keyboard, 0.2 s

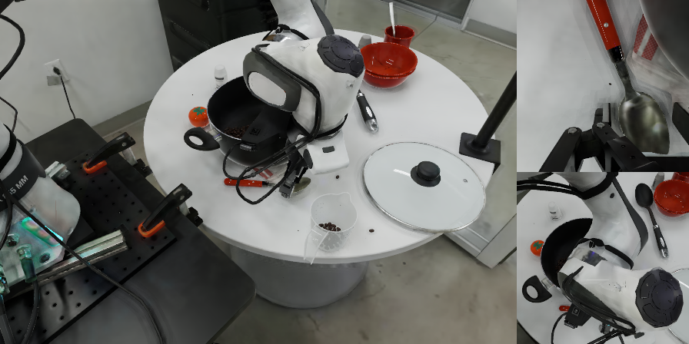R 49 576 469, -17 98 14, 46 -5 89, 58. Camera 589, -3 75 66, 100 4 0

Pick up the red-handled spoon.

> x4
